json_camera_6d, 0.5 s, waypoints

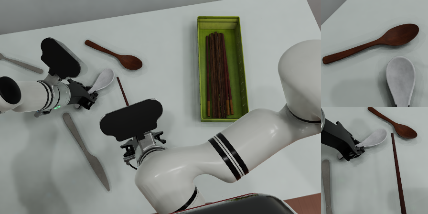R -44 69 720, -18 -10 98, 94 -32 14, 6. L -180 -35 843, 28 -7 96, 73 66 -16, 17. Camera 781, 0 -38 -92
{"right": {"position": [-0.044, 0.069, 0.720], "rotation": [-0.301, -0.941, -0.155, 0.936, -0.323, 0.139], "gripper": 0.006}, "left": {"position": [-0.180, -0.035, 0.843], "rotation": [0.626, -0.745, -0.231, 0.729, 0.664, -0.164], "gripper": 0.017}}

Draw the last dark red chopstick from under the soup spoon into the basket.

{"right": {"position": [0.011, 0.026, 0.739], "rotation": [-0.215, -0.966, -0.145, 0.968, -0.230, 0.097], "gripper": 0.000}, "left": {"position": [-0.179, -0.036, 0.843], "rotation": [0.626, -0.745, -0.231, 0.730, 0.664, -0.165], "gripper": 0.014}}
